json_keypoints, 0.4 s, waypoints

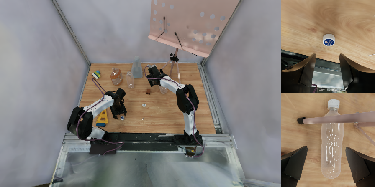R 475 -111 83, 68 -9 -73, 25 -91 34, 85. L 166 189 59, -1 1 -100, 43 -90 -1, 51. Camera -146 8 964, 49 3 -87, 1 -100 -3
{"right": {"points": [393.4, -100.3, 170.7, 461.7, -63.1, 65.3, 488.2, -158.1, 101.1]}, "left": {"points": [166.7, 188.7, 178.8, 180.9, 157.6, 58.5, 150.5, 221.3, 59.2]}}

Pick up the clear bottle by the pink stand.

{"right": {"points": [396.6, -106.4, 176.2, 466.6, -73.9, 70.7, 491.2, -167.0, 109.3]}, "left": {"points": [166.7, 188.7, 178.8, 181.1, 157.2, 58.5, 150.3, 221.8, 59.2]}}
